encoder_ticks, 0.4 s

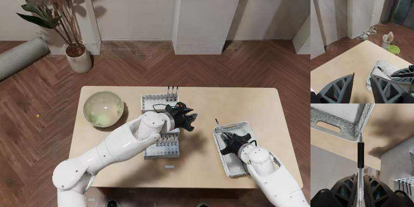R joints 12 -13 -27 -100 -104 -24 -8, 549 -286 210, 69 32 -65, -53 83 -15, 8. L joints 9 -67 -17 -85 -95 39 16, 575 -124 348, 54 -68 -50, -73 -67 13, 23. Camera 68 8 1300, 50 2 -87, 6 -100 0
2188,1899,1744,907,862,1772,1954,8,2154,1288,1852,1086,967,2493,2233,23

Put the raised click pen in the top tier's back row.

2140,1909,1742,883,893,1951,1960,0,2165,1268,1849,1094,950,2488,2227,24
